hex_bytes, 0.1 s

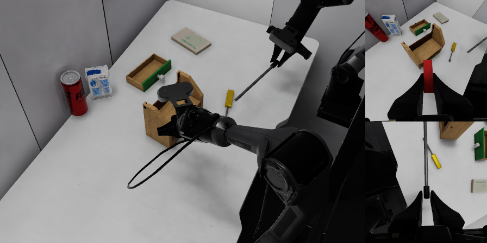R 276 894 978, -35 92 -16, -73 -16 67, 13. L 1 850 701, -11 77 63, 97 -6 23, 18. Camera 1023, 0 77 64, 100 0 0

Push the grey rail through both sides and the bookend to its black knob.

7C289B7E28038027E1FFF8368578228447EC796F59
